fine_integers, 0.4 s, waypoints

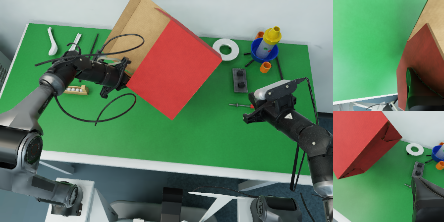R 278 -223 241, 73 36 -59, 45 -89 1, 0. L 352 136 150, 26 -58 -77, 57 -55 61, 3. Camera -30 1 861, 38 2 -93, 7 -100 0
27785,-22254,24146,-25583,-6151,-13120,0,35231,13629,15049,22890,8691,538,256

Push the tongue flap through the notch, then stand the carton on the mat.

27759,-22197,23678,-25586,-6075,-12943,0,40319,13536,17657,24024,3546,5290,0
